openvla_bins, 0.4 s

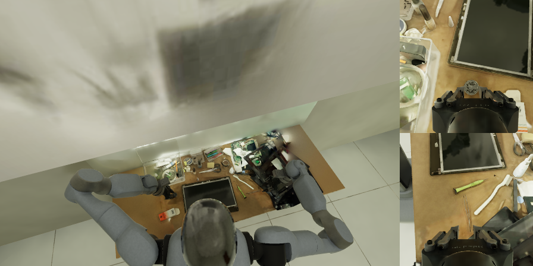R 399 358 1355, -40 55 73, -7 -81 58, 28. L -165 397 1367, 37 41 83, 37 76 -54, 29. Camera 1389, -2 -57 -82

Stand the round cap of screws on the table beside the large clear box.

123 129 137 129 123 109 67 111 134 129 128 128 128 58
